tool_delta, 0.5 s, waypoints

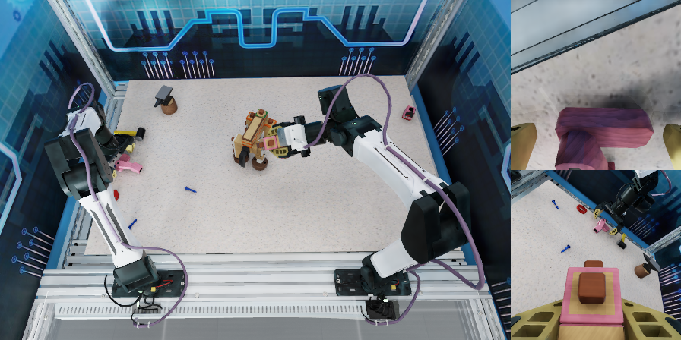R 30 677 464, -92 39 5, -19 -56 81, 31. L -465 914 554, 3 100 -1, 36 0 93, 92. Camera 933, -2 87 49, 100 2 0

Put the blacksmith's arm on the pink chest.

R500500500500500500486 L500500502500500500497
